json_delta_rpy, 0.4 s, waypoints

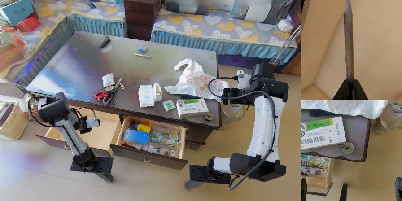R 269 -351 629, 47 0 -88, 3 -100 2, 98. L 270 434 216, 46 -6 -89, -84 -36 -41, 7. Camera -177 10 1217, 57 2 -82, 7 -100 3

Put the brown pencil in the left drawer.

{"right": {"position": {"x": 0.0, "y": 0.1, "z": 0.1}}, "left": {"position": {"x": 44.4, "y": 3.1, "z": -121.4}, "rotation": {"roll": 1.1, "pitch": -4.0, "yaw": 0.2}, "grip": 0.00}}
